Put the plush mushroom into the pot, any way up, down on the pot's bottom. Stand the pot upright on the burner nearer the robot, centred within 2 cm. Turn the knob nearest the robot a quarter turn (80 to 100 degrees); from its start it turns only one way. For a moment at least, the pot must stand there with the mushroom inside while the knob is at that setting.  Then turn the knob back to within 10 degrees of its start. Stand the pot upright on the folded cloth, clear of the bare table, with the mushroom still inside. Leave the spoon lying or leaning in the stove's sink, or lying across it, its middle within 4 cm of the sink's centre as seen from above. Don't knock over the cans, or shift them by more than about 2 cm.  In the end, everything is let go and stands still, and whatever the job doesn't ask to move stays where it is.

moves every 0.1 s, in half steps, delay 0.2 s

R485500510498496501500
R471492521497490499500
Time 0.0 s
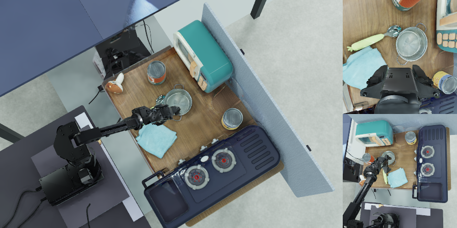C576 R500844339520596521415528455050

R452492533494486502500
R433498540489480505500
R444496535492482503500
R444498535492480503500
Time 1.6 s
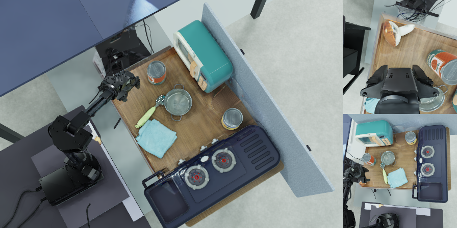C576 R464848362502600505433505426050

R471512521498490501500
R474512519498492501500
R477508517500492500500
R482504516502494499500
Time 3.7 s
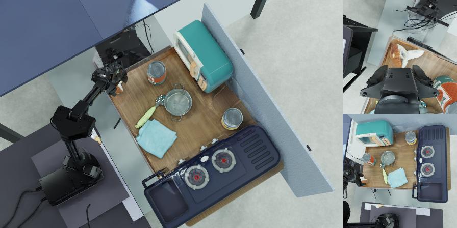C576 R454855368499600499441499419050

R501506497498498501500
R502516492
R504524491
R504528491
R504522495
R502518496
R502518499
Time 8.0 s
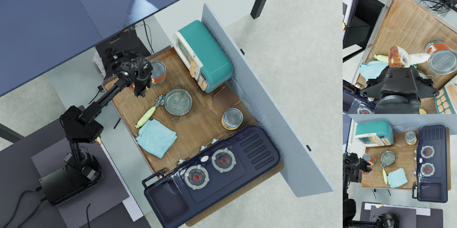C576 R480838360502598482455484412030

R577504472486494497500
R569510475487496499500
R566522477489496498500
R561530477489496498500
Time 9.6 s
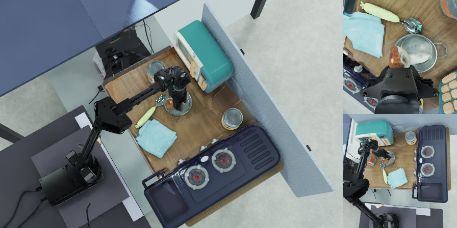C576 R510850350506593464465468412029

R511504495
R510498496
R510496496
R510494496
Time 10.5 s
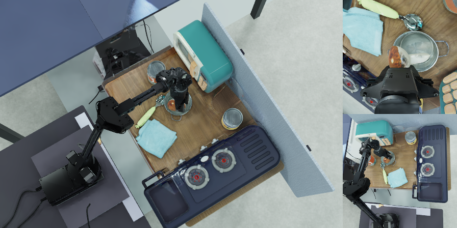C576 R511852350507593463465468412029

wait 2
R497508499
R494518502498502501500
R492526505497500502500
R489532509
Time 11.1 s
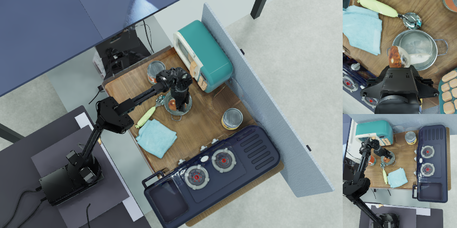C576 R512852350508593464465469412029

R490526506
R492522503
R494520502
R492520503
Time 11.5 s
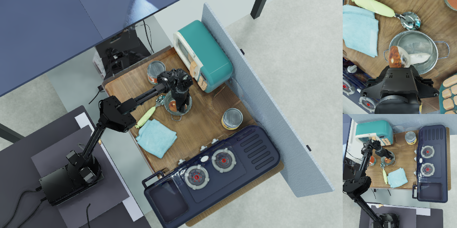C576 R512856350508593463465468412029

R492520503
R492516503
R491516501
R492518503
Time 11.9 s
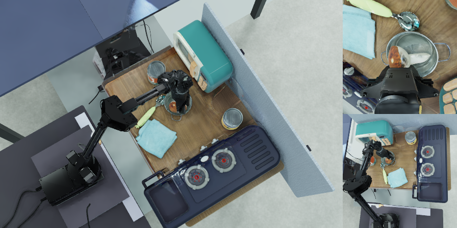C576 R513859350508593463465468412029

R492514503
R489510502
R489510502
R491510501
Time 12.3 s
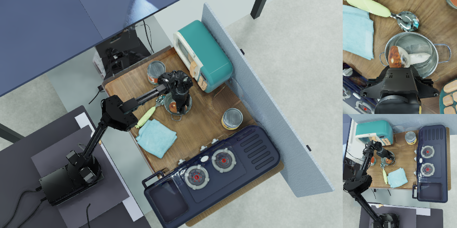C576 R513860350508593463465468412029

R491510501
R490510504
R492508503
R494508502
R494506502
R496506500
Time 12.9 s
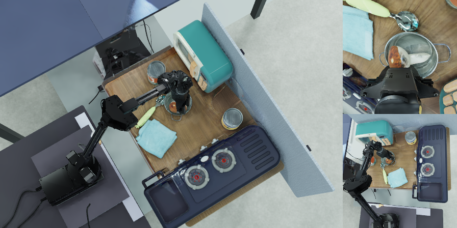C576 R513860350508593463464468412029

R496504500
R497504499
R497502499
R497502499
R497502499
R500502500500498500517
R500502500500498500517
R501498502502500499511
R507488500
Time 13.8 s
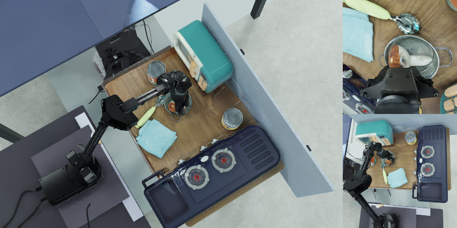C576 R511862350507592462465467412039

R509488499
R506490498
R504494500
R510482496503506498500
R512470492505512497500
R508462495505518497500
R507454500510524496500
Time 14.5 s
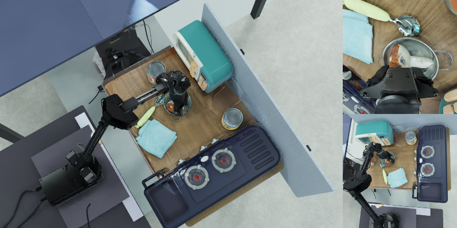C576 R511863350507592462466467412045

R508458502512530497471
R508462505513534494471
R510482505512536497482
R510496505511536498500
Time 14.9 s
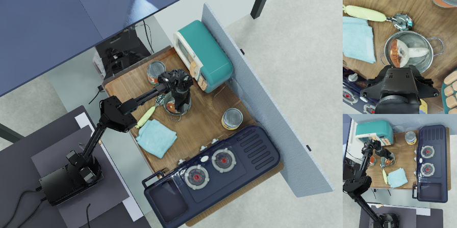C576 R512856351504594467451473417027

R512500507511536498500
R513496509512536497500
R515498509512538497500
R516498511514538496500
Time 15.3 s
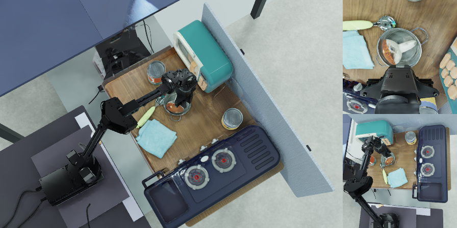C576 R514853353501597475431483429017

R514500508514536496500
R514502508514536496500
R513504509514536496500
R515504509514536496500
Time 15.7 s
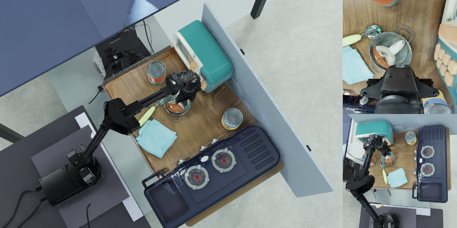C576 R516854355498599483415489448017

R510502505509522499500
R509504504508522497500
R510508505511532498500
R510508505511532498500
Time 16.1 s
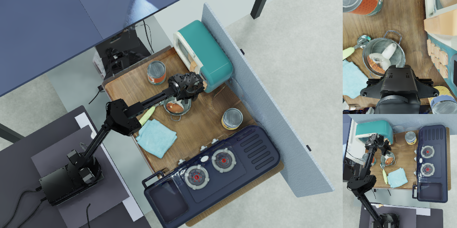C576 R517855357498600491406494465017

R509506504511528498500
R507502503508520497500
R506500501504514500500
R502500499503508501500
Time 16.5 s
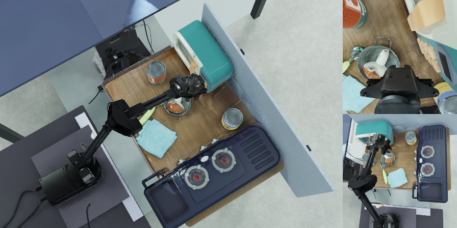C576 R519856359499600498401499484017

hold
hold
hold
hold
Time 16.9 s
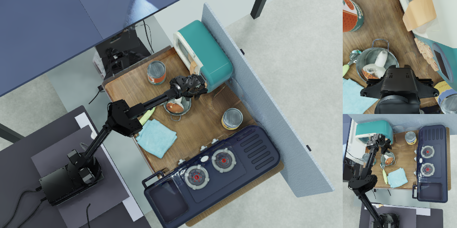C576 R519856359500600499401499487017

hold
hold
hold
hold
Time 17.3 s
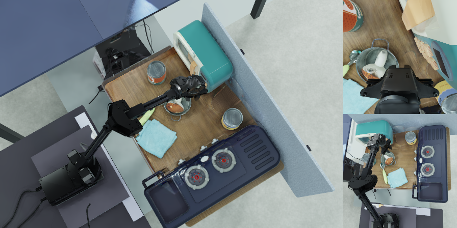C576 R520856359499600500401499488017

hold
R498510501
R498518504
R493526504
R492528505499498503500
R493526507
R494522506
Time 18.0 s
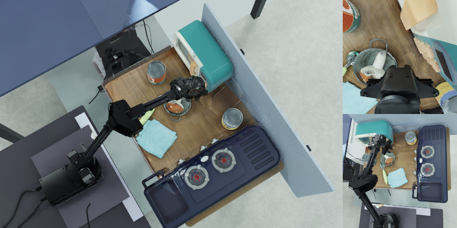C576 R520859359500600500401500489017

R492518505
R494518506
R492522505
R491526501498496501500
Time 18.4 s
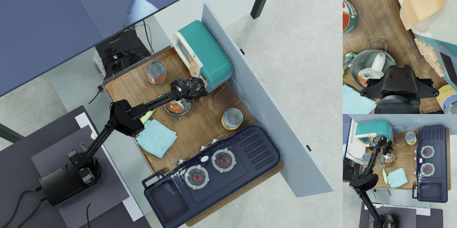C576 R520861359500600501401500490017

R491524501
R488522500498498504483
R489522498496498505483
R489520498496496505494
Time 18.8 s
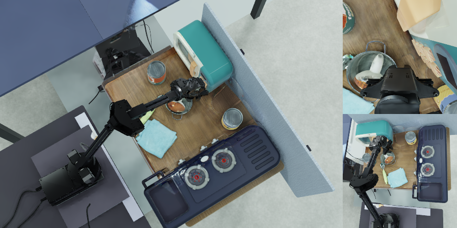C576 R521861360502600502401502490011

R488520496494498506500
R489520498496498505500
R490516499496498505500
R490514499496498505500
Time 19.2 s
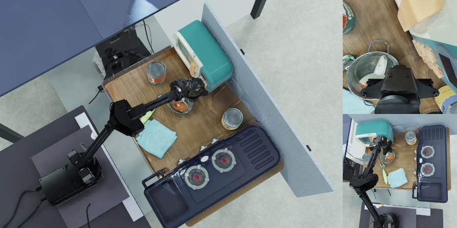C576 R521862360502600503401502490000

R494512499
R494510499
R494510499
R496508500
R494508499
R494510499
R496508500
R497496499
R500484500500498500500
R502478499
R501472497
R502466496500502500500
R507460496
R509458499502502496523
R513456501503502493523
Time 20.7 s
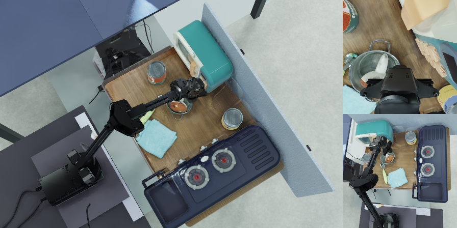C576 R519861359499600501401499490000

R513460501503500493516
R512464504505500492500
R515468505505500492500
R515468505505500492500
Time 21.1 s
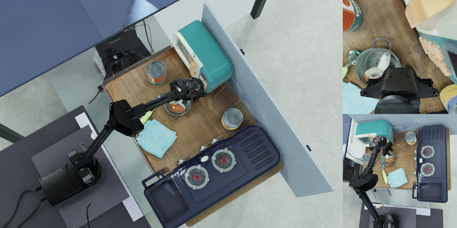C576 R518861358496600499401496490022

R515468505505500492500
R514466503505502492500
R508478502504502495500
R506484501
R504490502
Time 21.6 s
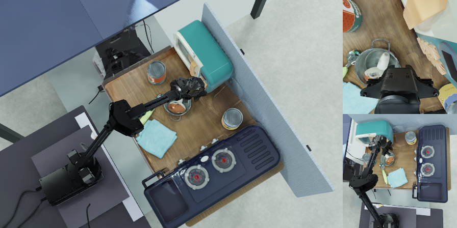C576 R519859359498600500401498490022

R503496501
hold
hold
R497504499499496498500
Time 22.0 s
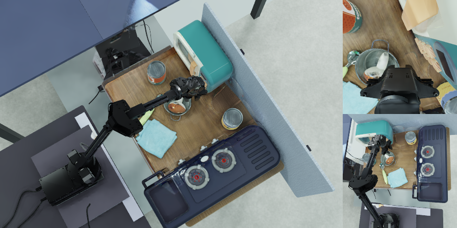C576 R519858359499600501401499490022

R495508496499494498500
R494514494499494498500
R490520492500492500500
R492524495
R493526497498498501500
R497522499
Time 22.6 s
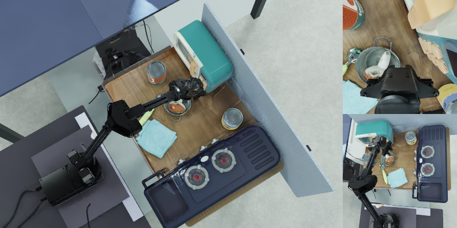C576 R518860358499600501401499486022

R496524498
R496524498498500501500
R496518498
R496520498
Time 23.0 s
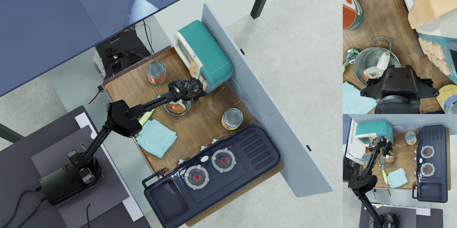C576 R518861358500600501401500486022

R497522499
R497520499499500503478
R496514498499500503478
R496510498498500501490
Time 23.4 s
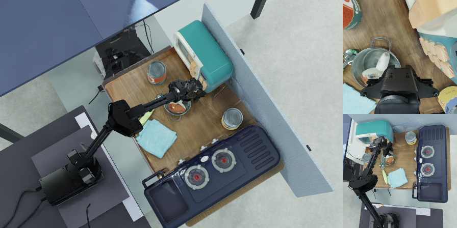C576 R518862358500600501401500486016

R497510499498500501491
R497510499498500501491
R496510498498498501491
R497510499
R497508499
R499506498
R498506501
R499504498
R499504498
R497504499
hold
R506488494500502500491
R508474486500504500491
R509462470500506500491
R511450457500506500491
R515440431500510500491
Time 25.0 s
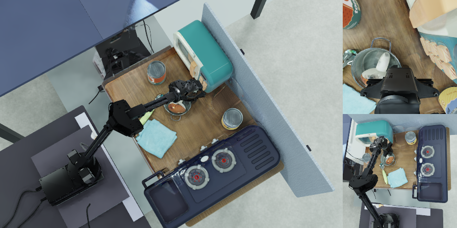C576 R518863358499600501401500486009

R527424412501514497491
R530428412502514496491
R527438419502514496491
R519450426502512499491
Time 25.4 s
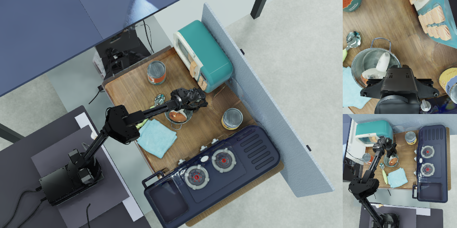C576 R520856346498600500400498491009

R518452427502510499491
R519454422501512497491
R520458423501512497491
R519458422501512497491
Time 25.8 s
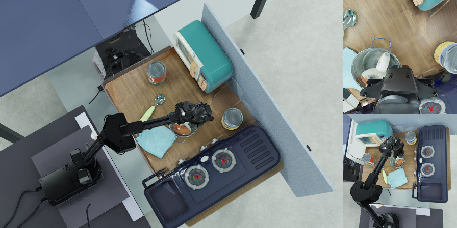C576 R524850333498600500400498496009

R522456422501512497491
R522456422501512497491
R522464419501512497491
R523470417501512497491
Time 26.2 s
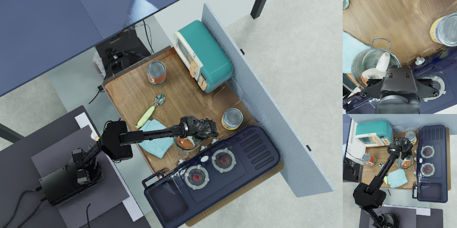C576 R527847320497600500400497503009

R519472419499512498491
R519480419499512498491
R518482424501510497491
R515484434502510499491
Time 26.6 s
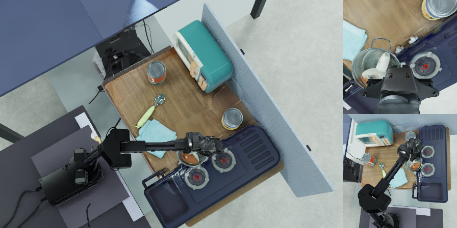C576 R530843306498600500400498509009

R510482449500510500491
R509482459501508497491
R509486466
R508486469
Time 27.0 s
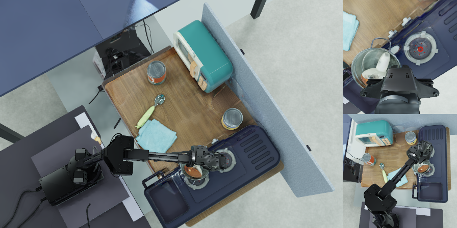C576 R533844295498600501401498514009

R508486471501504497491
R508484476
R507484477500504496491
R505482482
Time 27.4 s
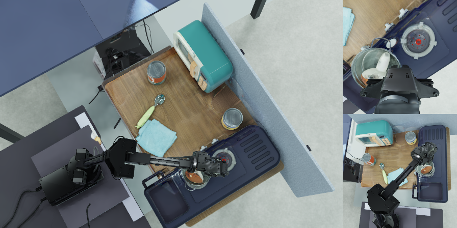C576 R534845291498600501401498515009

R506484484
R508488483
R508488483500504496491
R506486487
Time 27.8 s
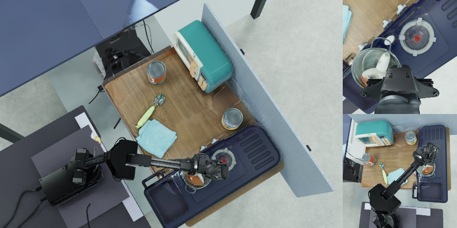C576 R534845289498600501401498516009

R504480491
R503480493
R505480492
R503484493
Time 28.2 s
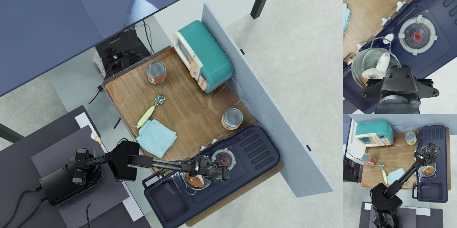C576 R534847288496600501401496517009

R502488496
R502492499
R500496500
R500496500
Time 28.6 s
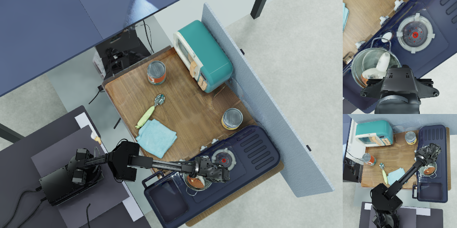C576 R535846287498600501402498517009

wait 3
R497506499
R496512500
R493516500
R494518499
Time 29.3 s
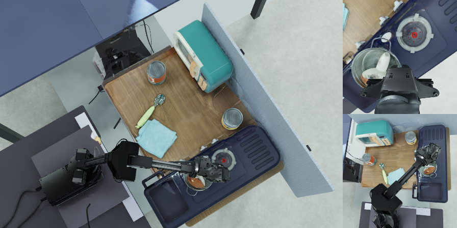C576 R535845287499600501402498517009

R494518499
R496516498
R496512500
R498506501
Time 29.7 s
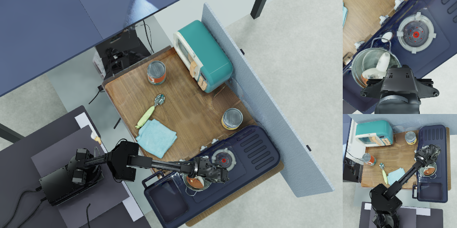C576 R534848287499600500402499518009

R498508501
R498506501
R498506501
R498504501
R498504501
R498504501
hold
R499502498501500502514
R498504501501500502511
R500502500501500502509
hold
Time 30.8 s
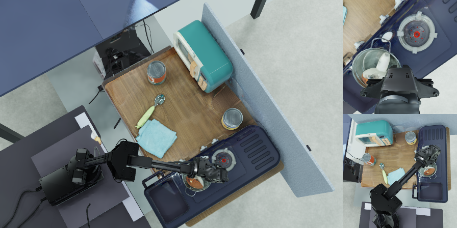C576 R534848287499600500402499518015

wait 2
R500492504499496503500
R499486510498490508500
R495476518497484514500
R490468521495480518500
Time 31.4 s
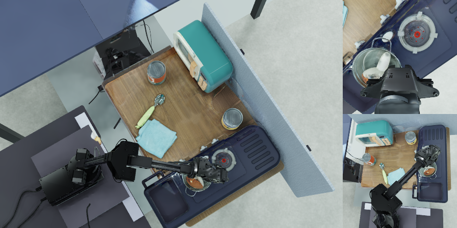C576 R534847287498600501401498516019

R477460527493476523515
R470452538495472525515
R461462546495472525509
R455476548494472528500
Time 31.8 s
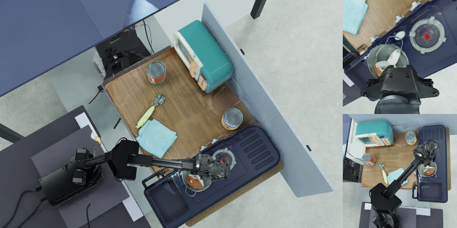C576 R530841289483599497401484504029

R449494549493472530500
R446504553493472530500
R445522552493472533500
R446530549493472533500
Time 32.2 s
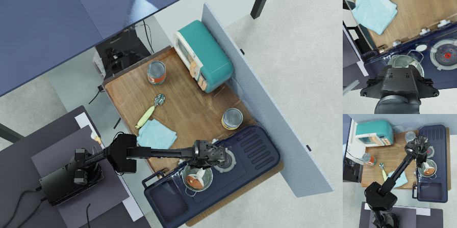C576 R521838297466593489407464488034

R451540546493470533500
R453542542493470533500
R459550536493472530500
R466554529493476526500
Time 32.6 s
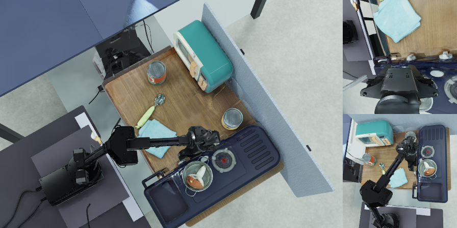C576 R512842305451585478420447473034

R479536518496484517500
R488532510498488511500
R493534504496490509500
R495536503496490509500
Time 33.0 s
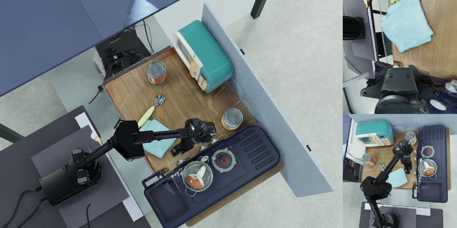C576 R506850309443576469433435465034

R499530498498494504500
R504520495
R505514492500500500500
R505514492
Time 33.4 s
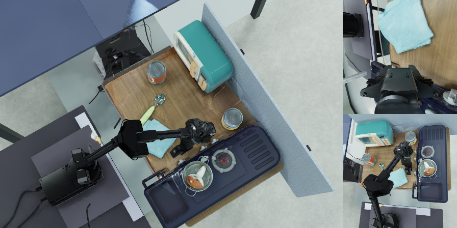C576 R506856309441573466437432463034

R506514491
R505514492
R505514492
R504510495
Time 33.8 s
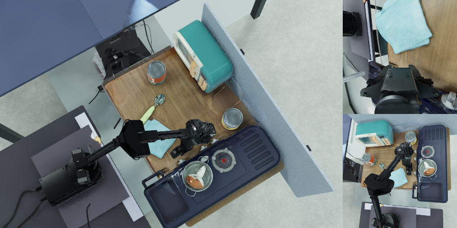C576 R506858309441573466438432462034

R503506498
R503502498
hold
R503502498
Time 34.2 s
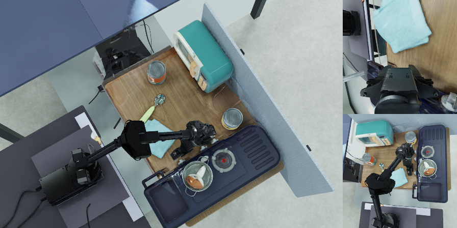C576 R506859308440573466438431462034

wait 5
R503504498
R506510494499502498500
R505514492
R505514492
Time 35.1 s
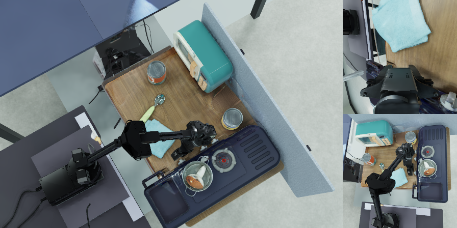C576 R507860307441573466437432462034

R505512492
R505512492
R505508492
R505504492
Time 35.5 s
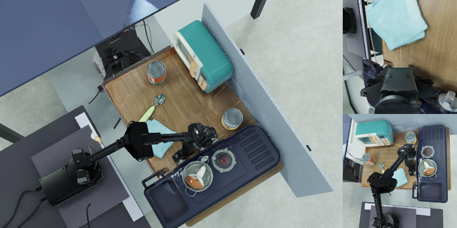C576 R508863306441573466437432463034

R504502495
hold
hold
hold
